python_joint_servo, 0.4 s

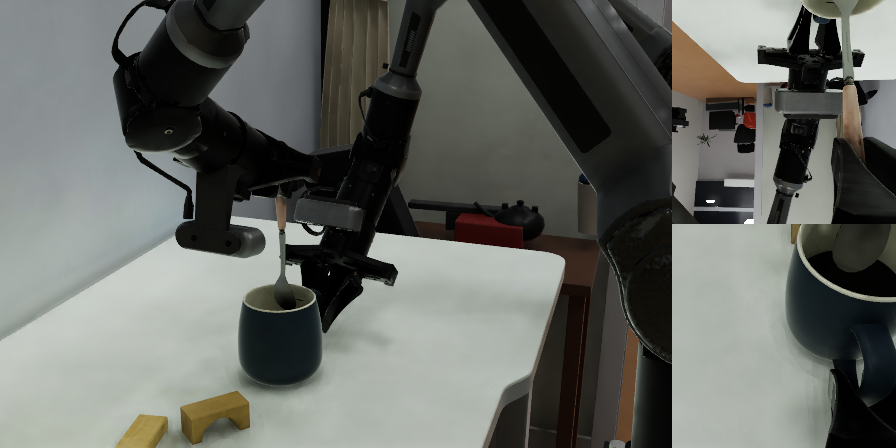R joints 3 147 -67 -89 -45 18, 367 -121 36, 12 71 -70, 98 -18 -1, 15. L joints -21 133 -90 -72 57 -60, 378 -48 210, -8 -85 -52, 100 -9 0, 11. Camera 45 715 439, 32 -90 -31, -94 -33 0
right.servo_j([0.058, 2.572, -1.162, -1.549, -0.793, 0.317])
right.gripper.move(0.015)
left.servo_j([-0.367, 2.327, -1.563, -1.253, 0.991, -1.045])
left.gripper.move(0.011)

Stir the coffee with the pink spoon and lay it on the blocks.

right.gripper.move(0.000)
left.servo_j([-0.364, 2.459, -1.578, -1.345, 0.960, -0.895])
left.gripper.move(0.000)
